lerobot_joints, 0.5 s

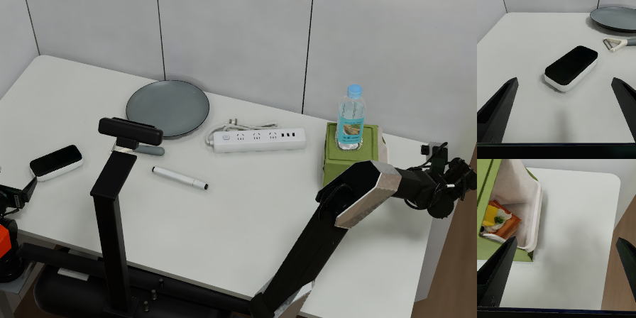R joints -45 116 -86 16 57 -33, 410 -555 118, 83 31 -47, 26 -95 -16, 94. L joints 0 0 -2 3 1 -1, 117 336 95, 99 4 -11, 4 -100 0, 94. Camera -853 -555 1437, 65 23 -73, 33 -94 0
{"right_j1.pos": -44.8, "right_j2.pos": 116.4, "right_j3.pos": -86.4, "right_j4.pos": 16.1, "right_j5.pos": 56.6, "right_j6.pos": -32.9, "right_grip.pos": 100, "left_j1.pos": -0.1, "left_j2.pos": -0.3, "left_j3.pos": -1.6, "left_j4.pos": 3.1, "left_j5.pos": 0.7, "left_j6.pos": -0.6, "left_grip.pos": 100}

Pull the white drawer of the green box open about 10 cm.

{"right_j1.pos": -43.3, "right_j2.pos": 120.1, "right_j3.pos": -93.4, "right_j4.pos": 21.2, "right_j5.pos": 57.1, "right_j6.pos": -34.3, "right_grip.pos": 100, "left_j1.pos": -0.1, "left_j2.pos": -0.3, "left_j3.pos": -1.6, "left_j4.pos": 3.1, "left_j5.pos": 0.7, "left_j6.pos": -0.6, "left_grip.pos": 100}
